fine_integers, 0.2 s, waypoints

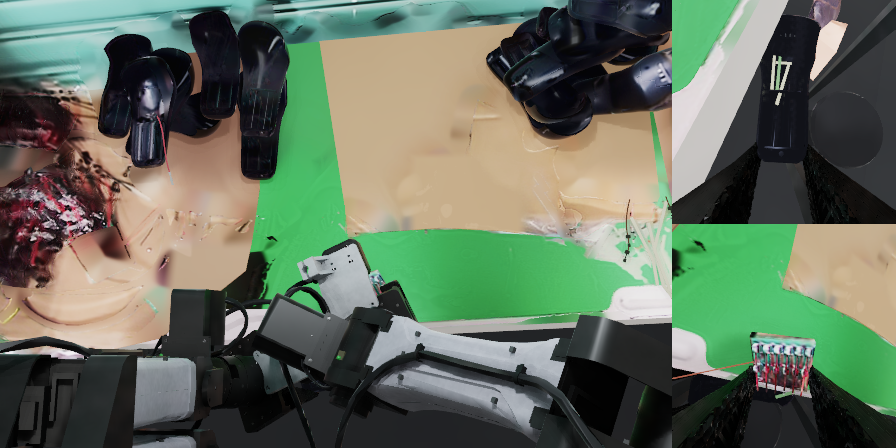R 200 46 29, 53 -2 -85, 36 -90 24, 54. L 129 135 -52, 16 -56 -81, -92 -39 8, 43. Camera -5 4 850, 35 10 -93, 4 -100 -9
20013,4578,2882,28239,6327,8003,5422,12927,13470,-5242,22386,-14427,6433,4347

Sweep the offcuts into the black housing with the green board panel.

17271,3710,1973,28442,6337,7037,1384,12919,13454,-5233,22389,-14418,6429,0
